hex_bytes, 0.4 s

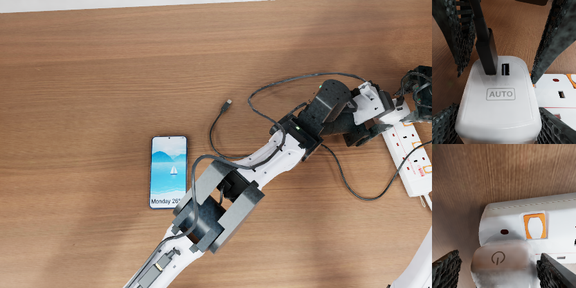R 401 850 409, -28 96 9, 2 10 -100, 57. L 353 867 396, 92 30 24, 25 0 -97, 55. Camera 906, 0 93 36, 100 0 0

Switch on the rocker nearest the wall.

8097FA8418118088175E47A380681280A7D67E8992
